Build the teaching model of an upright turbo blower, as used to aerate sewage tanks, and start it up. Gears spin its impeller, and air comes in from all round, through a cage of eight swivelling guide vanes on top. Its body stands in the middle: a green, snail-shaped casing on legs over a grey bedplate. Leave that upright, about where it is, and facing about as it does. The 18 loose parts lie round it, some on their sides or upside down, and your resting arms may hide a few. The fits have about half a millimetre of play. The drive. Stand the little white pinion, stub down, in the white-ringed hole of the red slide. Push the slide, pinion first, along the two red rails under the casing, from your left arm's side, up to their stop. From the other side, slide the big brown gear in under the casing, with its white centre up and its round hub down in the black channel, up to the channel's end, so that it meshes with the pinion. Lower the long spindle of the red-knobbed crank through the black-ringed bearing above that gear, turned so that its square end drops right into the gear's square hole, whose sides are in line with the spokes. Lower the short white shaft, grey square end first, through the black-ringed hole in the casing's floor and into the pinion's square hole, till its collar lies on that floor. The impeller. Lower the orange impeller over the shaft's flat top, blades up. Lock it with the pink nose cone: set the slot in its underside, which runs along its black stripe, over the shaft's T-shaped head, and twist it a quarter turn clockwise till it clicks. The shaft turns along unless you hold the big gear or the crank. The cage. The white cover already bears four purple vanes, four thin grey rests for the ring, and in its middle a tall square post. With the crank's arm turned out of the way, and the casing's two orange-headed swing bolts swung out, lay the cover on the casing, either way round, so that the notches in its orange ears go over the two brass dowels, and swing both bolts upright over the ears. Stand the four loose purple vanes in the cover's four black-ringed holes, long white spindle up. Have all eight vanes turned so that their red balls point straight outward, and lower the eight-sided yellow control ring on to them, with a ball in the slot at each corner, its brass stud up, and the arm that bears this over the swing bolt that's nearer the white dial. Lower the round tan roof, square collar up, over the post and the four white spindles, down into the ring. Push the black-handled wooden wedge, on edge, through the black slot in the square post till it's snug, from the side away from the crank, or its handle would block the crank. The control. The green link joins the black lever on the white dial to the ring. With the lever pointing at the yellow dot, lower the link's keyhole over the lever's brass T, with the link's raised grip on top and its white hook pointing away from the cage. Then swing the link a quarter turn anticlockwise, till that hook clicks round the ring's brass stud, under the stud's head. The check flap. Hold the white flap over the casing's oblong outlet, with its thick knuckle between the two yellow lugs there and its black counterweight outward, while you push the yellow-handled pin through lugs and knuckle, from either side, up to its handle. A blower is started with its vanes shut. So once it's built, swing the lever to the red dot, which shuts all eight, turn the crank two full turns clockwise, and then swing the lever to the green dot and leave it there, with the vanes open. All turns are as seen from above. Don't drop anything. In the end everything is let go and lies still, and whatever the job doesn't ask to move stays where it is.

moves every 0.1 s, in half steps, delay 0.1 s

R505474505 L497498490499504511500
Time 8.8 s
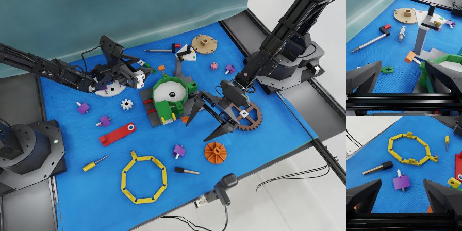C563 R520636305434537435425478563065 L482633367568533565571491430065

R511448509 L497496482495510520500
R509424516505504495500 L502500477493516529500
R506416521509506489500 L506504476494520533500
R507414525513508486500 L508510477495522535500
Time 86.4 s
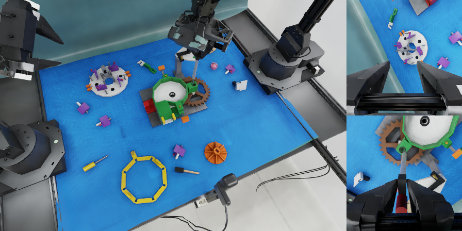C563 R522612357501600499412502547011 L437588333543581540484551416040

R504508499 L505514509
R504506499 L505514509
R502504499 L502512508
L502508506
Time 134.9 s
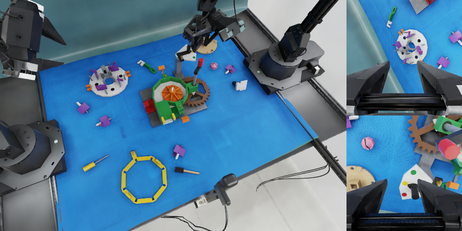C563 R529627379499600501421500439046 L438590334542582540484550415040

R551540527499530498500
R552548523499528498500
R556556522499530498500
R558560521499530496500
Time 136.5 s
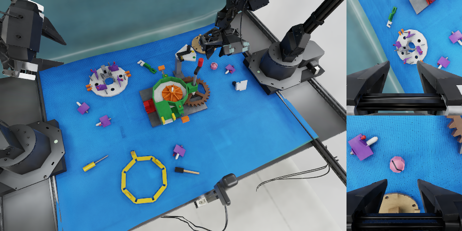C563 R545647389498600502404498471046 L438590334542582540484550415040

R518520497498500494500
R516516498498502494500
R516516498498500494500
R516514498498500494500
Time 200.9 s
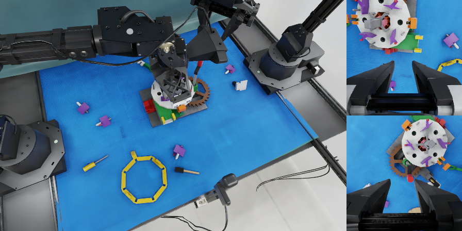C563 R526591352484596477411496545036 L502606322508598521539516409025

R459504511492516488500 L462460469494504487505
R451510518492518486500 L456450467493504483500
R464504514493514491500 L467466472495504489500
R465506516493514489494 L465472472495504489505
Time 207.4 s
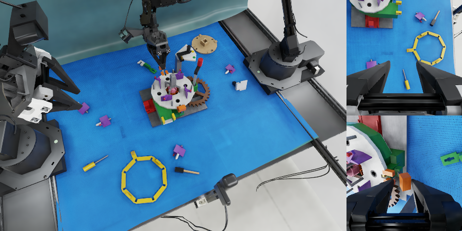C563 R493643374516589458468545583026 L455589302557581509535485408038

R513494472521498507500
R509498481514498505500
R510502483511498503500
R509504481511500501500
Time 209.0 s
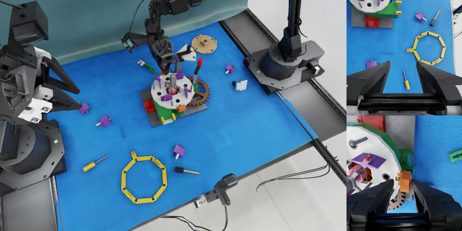C563 R495642368511596473466529589026 L455589302557581509535485408038

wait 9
R499494502 L501506512492490508500
R499492504 L501510525486482516500
R496472509 L500526537480472524500
R493454512 L501540541476468525500
R494428516502500506500 L500548539473468524500
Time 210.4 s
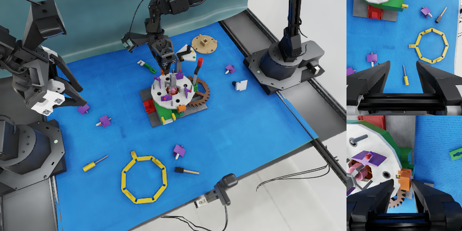C563 R496640368513596474465529589026 L455592306548587507546482413038

R497412519503502512500 L500548539475470521500
R497426519504502514500 L497534528481478515500
R504428522504502515500 L496530524483480513500
R513426525505502517500 L494530524483480513500
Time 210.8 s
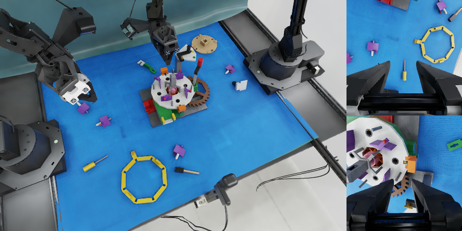C563 R497628369509596475463527589026 L456600312536593501561478424038

R520424528507502517500 L493532527481478514500
R527428530507504519500 L491534527481476514500
R533432530507504519500 L492534525480476512500
R535434528507504519500 L492532523480476512500
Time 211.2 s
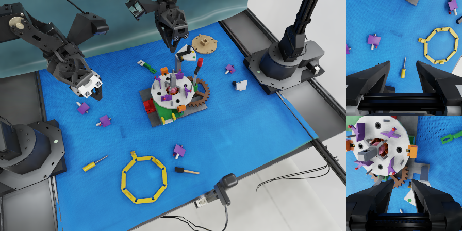C563 R501615371498597478460520590026 L456607317528596495571476434038

R538436531509504518504 L490534524480476512500
R543440530509504518500 L488534524478476512500
R543446530509504518500 L487532522480476510500
R547450529508506521505 L485532521480476510505
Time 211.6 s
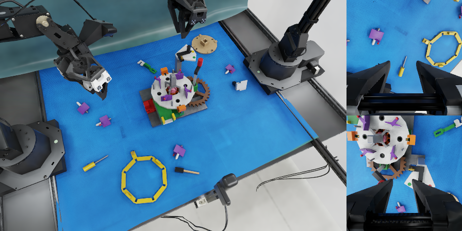C563 R509602373486597482458511590029 L455614321521597487581475447038

R552454529508506521505 L484530519479476508505
R552458529510506520500 L482532519477476508500
R556464530510506520505 L482532517477474508500
R558468530510506522505 L480534516478474510500
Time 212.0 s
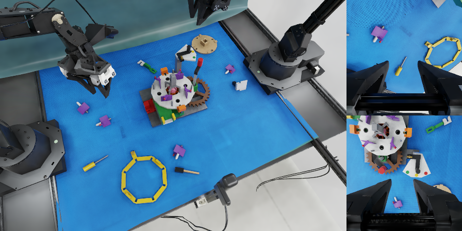C563 R519591376473595486458501591034 L453620326519596478589474462042

R557472528510506522500 L480532512478476510500
R559482527510504522500 L478534510477476508500
R566492528510504522500 L480534510477474506500
R561496527510504522500 L477532508477474506500
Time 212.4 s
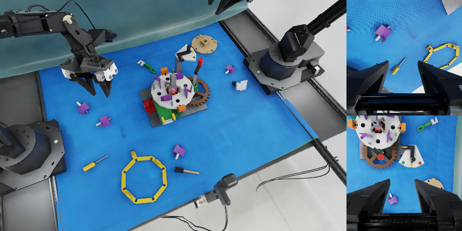C563 R532584379458590492460490591037 L451626329517593468594475477042

R559516527510506522500 L475534507475474507505
R557538526510506522500 L474536503473472507505
R544542523511504518500 L477532500477476506500
R519534516506504507500 L475534501475472507500
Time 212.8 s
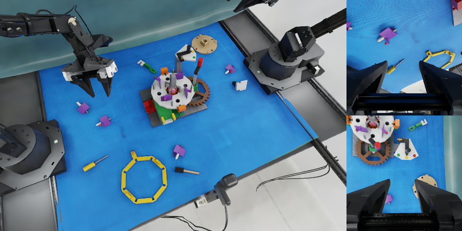C563 R545584382443582497464479591037 L448633333520589459597476495047

R499524511 L473538501471468508500
R488518508502502493500 L469544500467464507500
R486516508502502493500 L469544500466462505500
R486516508502502493500 L472542495466464505500
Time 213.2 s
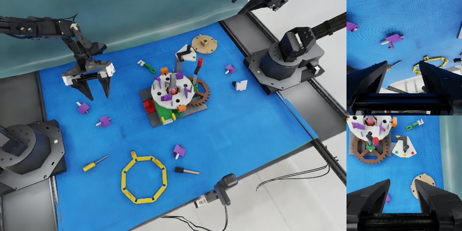C563 R548586383440580498465476591037 L445640335524583449597481516047

R489512505 L477536492470466504500
R493508504 L480526489476474502500
R497504503 L488520485480480503500
L491516482484484502500
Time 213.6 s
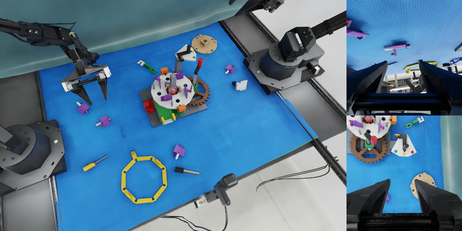C563 R546588384442581499465476591037 L441648336532575442593487535047

L492514479486486502500
L493510481488488501500
L493510481490488501500
L493508481490490501500
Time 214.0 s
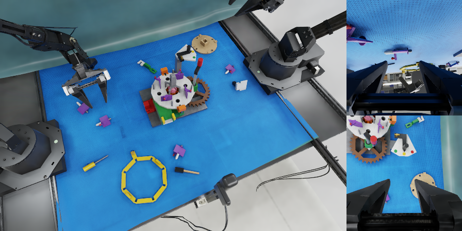C563 R546588384442581499465476591037 L441651336535572440590490541047

L493508481490490501500
L495504483490492501500
L496498485492494500500
L496494486496496499500
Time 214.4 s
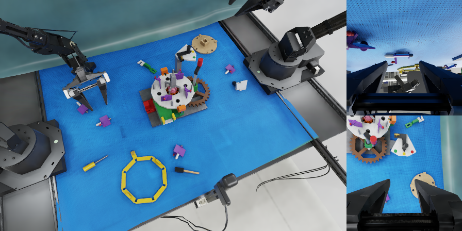C563 R546588384442581499465476591037 L440654335537570439589492546047

L494490487
L494490487
L495490489
L498490492
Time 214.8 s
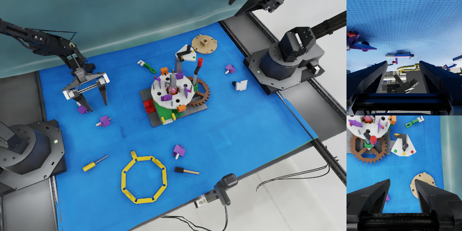C563 R546588384442581499465476591037 L440654334538569439588493547047

L498492494
L499494498
hold
hold
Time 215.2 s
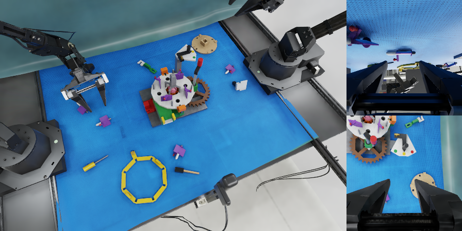C563 R546588384442581499465476591037 L440653333538569438588493547047

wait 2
L510516485
L519530470
L515528473
L515530471
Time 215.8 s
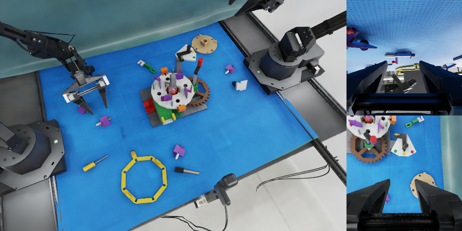C563 R546588384442581499465476591037 L441655331540569440587492548047

L515530471
L512524476
L509518481
L505514486
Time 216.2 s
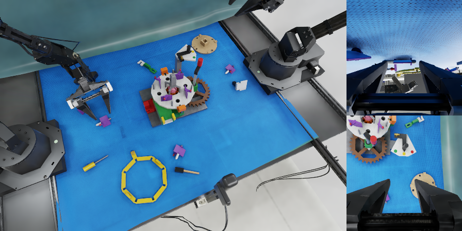C563 R546588384442581499465476591037 L443659328540569440587492548047

L503510489
L501508489
L502506491
L502506491
L500506492
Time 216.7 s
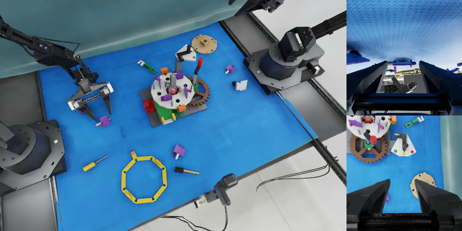C563 R546588384442581499465476591037 L444659328540569440587492548047

L500504494
L501504496498500501460
L499502498498500501460
L500500500498500501467
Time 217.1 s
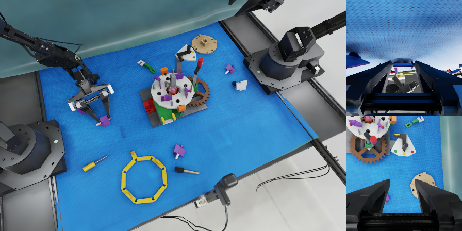C563 R546588384442581499465476591037 L444660327539569439588493548031

L500500500500500500474
L500500500500500500474
L500500500500500500474
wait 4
L500488500
L500476500
L501466502
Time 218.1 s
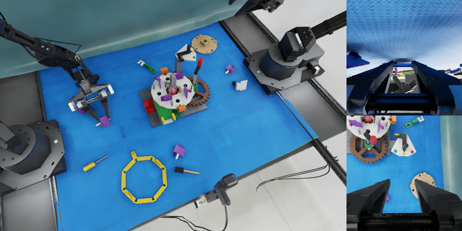C563 R546588384442581499465476591037 L444660326539568438588493548027

L501460504
L501472502
L501484504
L501492504
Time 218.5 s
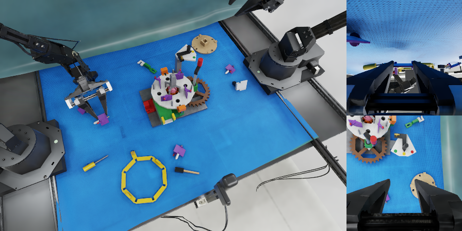C563 R546588384442581499465476591037 L444655326539568438588493547027

L501494504
L501494504
L501494504
L501496504
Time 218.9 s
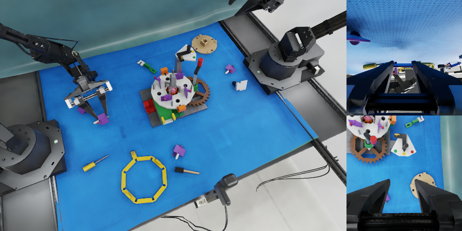C563 R546588384442581499465476591037 L444655326539568438588493547027

L501496502
hold
hold
hold
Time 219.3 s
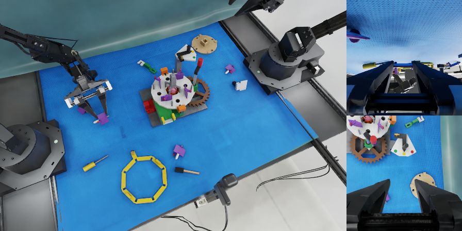C563 R546588384442581499465476591037 L444654326539568438588493548027

hold
L498488499506512500490
L496476495515524502490
L496476493521534502490
L496482493523540502490
L495488497525540501490
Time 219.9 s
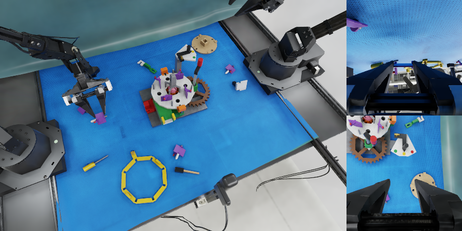C563 R546588384442581499465476591037 L443651325530574439593491535027

L496490499527540499490
L497490503527542499490
L500492506527542499490
L500492508529542498490
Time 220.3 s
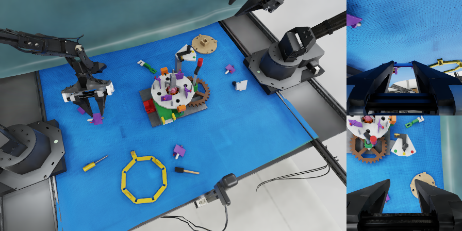C563 R546588384442581499465476591037 L442649324515582445599488510027

L503492510528542496490
L504490514528542496490
L506488515528542496490
L509488516528542496490
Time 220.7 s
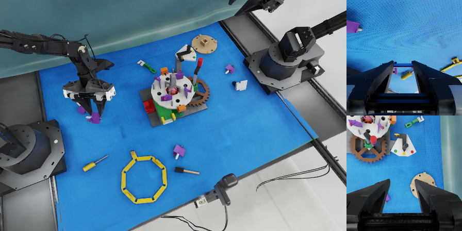C563 R546588384442581499465476591037 L441647324504590456598488485027

L511486518528540496490
L511486518528542496490
L514482521528542496490
L518482520528542496490
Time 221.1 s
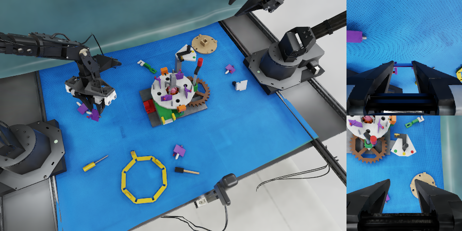C563 R546588384442581499465476591037 L442645325496595470591492461027

L520480521528542495490
L523478523529542494490
L525476522529542494490
R488480485496490499500 L529476521528542495490
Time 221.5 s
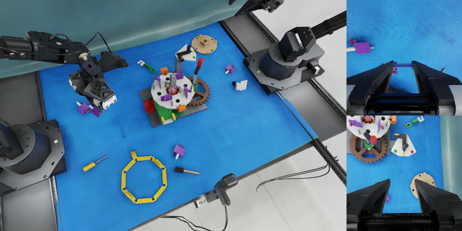C563 R546588384442581499465476591037 L444642327493599487579498439027

R477458469493480496500 L531472523527542493490
R459454455490470494500 L532472520527540493490
R448460448490466494500 L534472518527536493490
R452472455490472494500 L529478515521530494490
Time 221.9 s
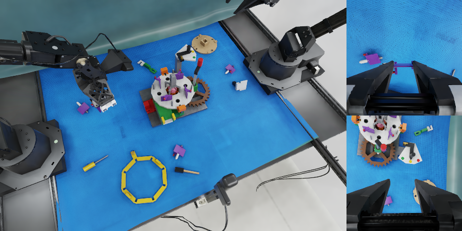C563 R541583378445583489453481586037 L447638329494600503564506423027

R448476454489472497500 L529476515519528495490
R444478449487468499500 L531474514521530494490
R447480452489472499500 L533474514519528493490
R446482453488472501496 L534472511519530493490
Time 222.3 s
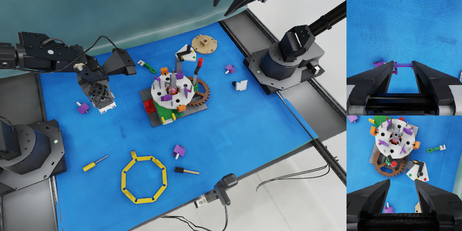C563 R532580370451584475438487577037 L450634330498599514551514415027

R440484448486468504500 L534470511521530492490
R445486451486470504500 L536470509521528492490
R443486449485472504495 L538470508521528492490
R438486449485470506495 L538468508521530492490
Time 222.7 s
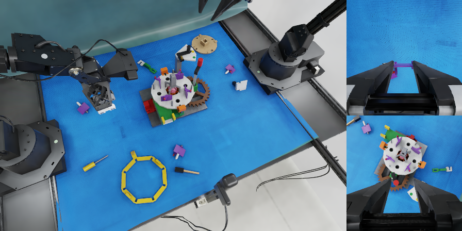C563 R521580362457582461426492567033 L454631331503597524538521410027

R440488448485470506500 L538468508519528493490
R440492446484472509495 L537468506519528493490
R439494444482472509495 L538466504521528492490
R437494443480472512500 L540464503521528492490
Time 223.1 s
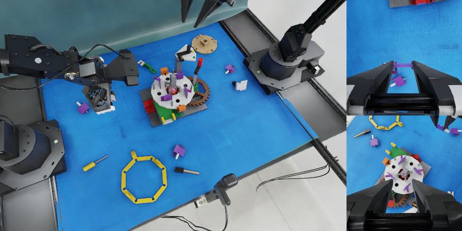C563 R510580354463577448416496554027 L458626331510594533525529408027

R437496445481474514500 L540464502521528492490
R437498445481476514500 L541464499521528492490
R437500443481476514500 L541462497521528492490
R457494456486484510500 L533470499515522494490
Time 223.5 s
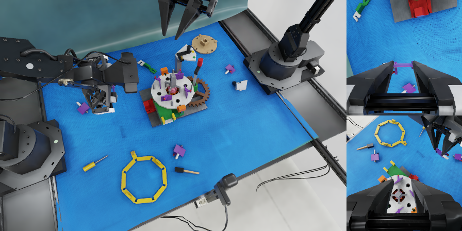C563 R498583345468570436409496541026 L462622330518590541512539409027

R461498455487486512500 L533470499514520492490
R459502449485486514500 L537466498516522491490
R453512440485484512500 L540462493519526493490
R466502453488490509500 L534470495515522494490
